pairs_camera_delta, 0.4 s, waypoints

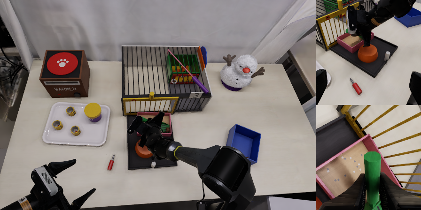R -39 75 862, -17 -27 95, 54 -83 -14, 16. L -225 211 588, 63 -27 73, 65 69 -31, 99. Camera 867, 10 -48 -87

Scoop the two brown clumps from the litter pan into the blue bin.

R: position x=-11 y=+7 z=+10 rotation rx=-2.0 ry=+13.3 rz=-6.6 grip=-16 | L: position x=+0 y=+1 z=+0 rotation rx=+0.0 ry=-0.3 rz=-0.2 grip=+1
